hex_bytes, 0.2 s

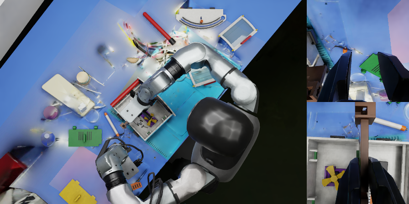R -67 1114 156, -34 87 -36, -72 0 69, 8. L -127 1118 28, -12 99 8, -79 -4 -61, 31. Camera 1206, 0 98 18, 100 0 0

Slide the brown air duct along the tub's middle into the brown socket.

7F5802818800800800FFF8008008008008008009B6
